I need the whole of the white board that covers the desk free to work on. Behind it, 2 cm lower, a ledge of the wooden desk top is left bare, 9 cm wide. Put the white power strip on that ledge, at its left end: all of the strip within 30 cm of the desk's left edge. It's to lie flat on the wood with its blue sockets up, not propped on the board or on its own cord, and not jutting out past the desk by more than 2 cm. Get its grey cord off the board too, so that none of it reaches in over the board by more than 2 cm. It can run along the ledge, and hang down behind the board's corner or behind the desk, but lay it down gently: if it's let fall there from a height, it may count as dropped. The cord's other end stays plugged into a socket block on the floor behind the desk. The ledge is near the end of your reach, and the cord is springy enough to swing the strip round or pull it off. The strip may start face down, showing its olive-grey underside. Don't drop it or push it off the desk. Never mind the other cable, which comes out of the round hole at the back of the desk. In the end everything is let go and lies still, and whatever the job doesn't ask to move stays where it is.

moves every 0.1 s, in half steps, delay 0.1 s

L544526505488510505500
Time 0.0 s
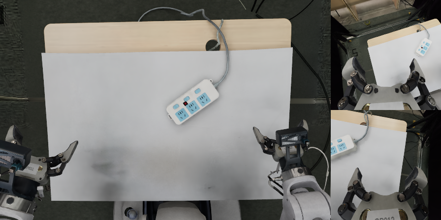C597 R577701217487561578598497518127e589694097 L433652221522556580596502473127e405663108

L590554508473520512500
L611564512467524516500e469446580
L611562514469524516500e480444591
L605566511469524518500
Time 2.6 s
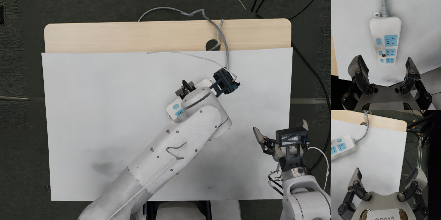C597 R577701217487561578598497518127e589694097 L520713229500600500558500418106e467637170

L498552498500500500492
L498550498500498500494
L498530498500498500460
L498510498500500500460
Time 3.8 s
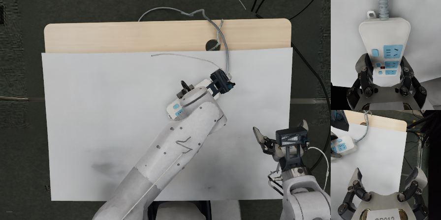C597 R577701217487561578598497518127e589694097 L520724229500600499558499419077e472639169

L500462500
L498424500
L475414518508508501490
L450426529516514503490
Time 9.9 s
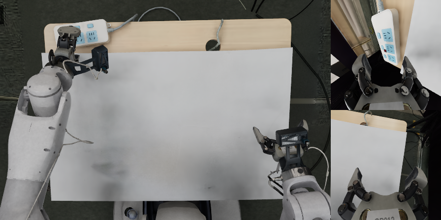C597 R577701217487561578598497518127e589694097 L430714274504578562493562422091e423631164

L505452424
L505454400
L504458388
L504458386
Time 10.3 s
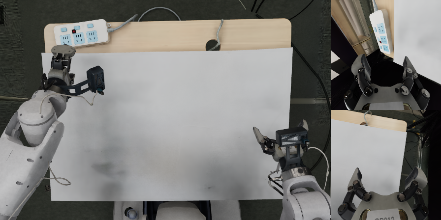C597 R577701217487561578598497518127e589694097 L429705258504578562493562422094e404622151

L504458386
L504458388e443482400
L504476434e468496438
L504492476
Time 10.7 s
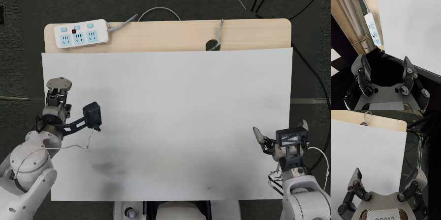C597 R577701217487561578598497518127e589694097 L429697237504578562493562422094e392617134

L502500496
hold
hold
hold
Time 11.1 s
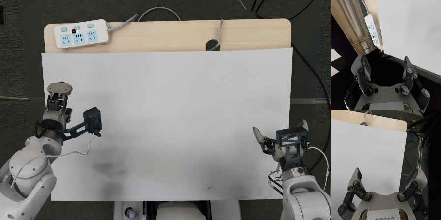C597 R577701217487561578598497518127e589694097 L429696235505578562493563422094e391617132

hold
hold
hold
hold
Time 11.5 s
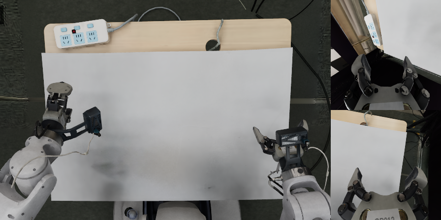C597 R577701217487561578598497518127e589694097 L429696235505578562493562422094e391617132

hold
hold
hold
hold
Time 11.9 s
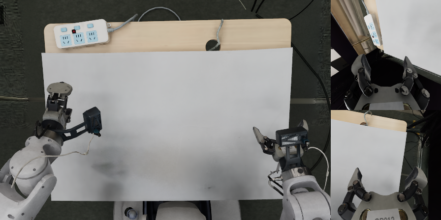C597 R577701217487561578598497518127e589694097 L429696235505578562493562422094e391617132

hold
hold
hold
hold
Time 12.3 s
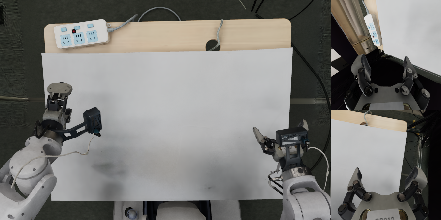C597 R577701217487561578598497518127e589694097 L429696235505578562493562422094e391617132

done
